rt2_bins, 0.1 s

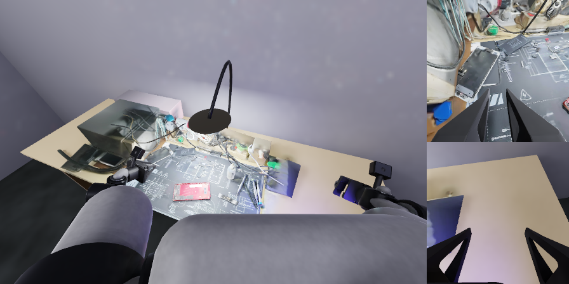R 313 -433 132, 61 -34 -71, -49 -87 -1, 89. L 469 344 51, 73 -40 -56, -48 -88 0, 27. Base. Camera 63 61 632, 69 0 -72, 0 -100 1

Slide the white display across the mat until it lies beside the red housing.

0 128 128 128 128 128 128 3 131 132 125 127 128 131 177 128 128 128
